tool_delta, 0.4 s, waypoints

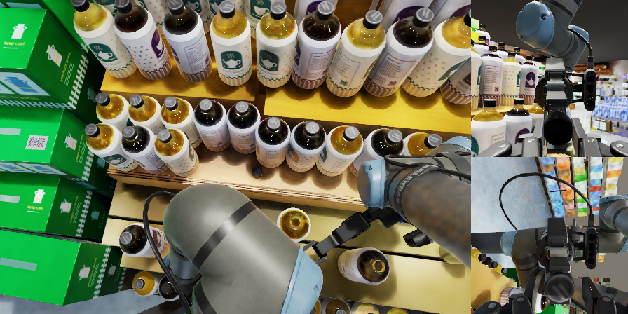R 125 646 27, -82 24 -53, -23 -97 -8, 49. L 110 650 16, 82 -24 53, 53 -6 -85, 30. Camera 966, -7 95 32, 100 7 0

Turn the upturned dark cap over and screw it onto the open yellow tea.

R500501501500500500451 L500499500500499500475
